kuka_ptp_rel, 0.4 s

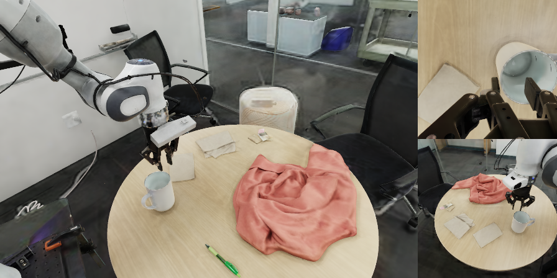R joints 13 18 -1 -129 -2 146 -89, 523 100 178, -2 -4 -100, -98 -19 2, 36. Camera 342 -535 745, 39 70 -60, 83 -54 -9

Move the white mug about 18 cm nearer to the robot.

PTP_REL {A1 -0.56, A2 0.27, A3 1.12, A4 0.59, A5 1.67, A6 -0.52, A7 -1.30}
GRIP(36.1)
